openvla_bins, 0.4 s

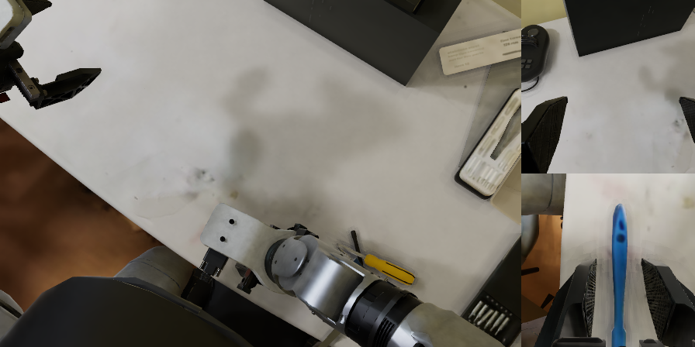R -14 93 818, -37 -1 93, 45 -87 17, 31. L -185 -130 661, 66 -36 66, 60 78 -17, 82. Camera 845, 0 -18 -98

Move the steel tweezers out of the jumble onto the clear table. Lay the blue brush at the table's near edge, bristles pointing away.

141 130 97 126 126 95 98 128 128 128 128 128 128 255
